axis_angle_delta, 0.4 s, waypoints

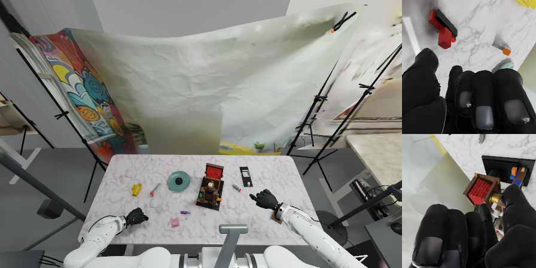R 351 -263 301, 18 45 -87, -79 -46 -40, 32, tips 15 -133 209, 29 -160 196, 12 -122 113, 25 -126 115, 25 -115 98. L 328 458 73, 9 8 -99, 69 -73 0, 32, tips -16 146 192, -5 178 196, -9 130 109, -4 127 98, 8 126 85. Camera -88 66 1320, 69 -1 -73, -1 -100 1

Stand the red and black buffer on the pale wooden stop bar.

right position: 0.0 0.0 0.0; gripper: 3.1; thumb: 0.0 0.0 0.0; index: 0.0 0.0 0.0; ring: 0.0 0.0 0.0; little: 0.0 0.0 0.0
left position: 1.2 1.0 -3.5; rotation: 0.59 -0.56 0.58 0.3; gripper: 3.1; thumb: 0.0 0.0 0.0; index: 0.0 0.0 0.0
